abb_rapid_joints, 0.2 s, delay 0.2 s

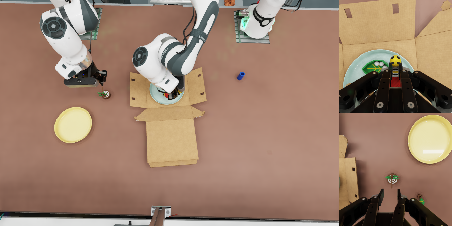R joints 4 2 21 -141 -1 144 24, 431 -316 132, 1 0 -100, 5 -100 0, 36. L joints -66 50 20 -78 -3 107 -140, 438 59 55, -4 41 -91, 100 2 -3, 13. Camera 838 29 927, -32 -1 -95, -2 100 0
T_ROB_R: MoveAbsJ [4.3,2.3,21.3,-141.0,-1.3,143.9,23.7], vmax, fine, tool0;
T_ROB_R: g_MoveTo 36.2;
T_ROB_L: MoveAbsJ [-65.9,50.3,20.4,-78.3,-2.8,107.0,-140.4], vmax, fine, tool0;
T_ROB_L: g_MoveTo 13.5;

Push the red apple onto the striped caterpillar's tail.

T_ROB_R: MoveAbsJ [4.4,2.3,21.2,-141.0,-1.3,143.9,23.7], vmax, fine, tool0;
T_ROB_R: g_MoveTo 35.5;
T_ROB_L: MoveAbsJ [-66.3,55.1,21.0,-72.8,-2.1,106.2,-140.7], vmax, fine, tool0;
T_ROB_L: g_MoveTo 0.0;
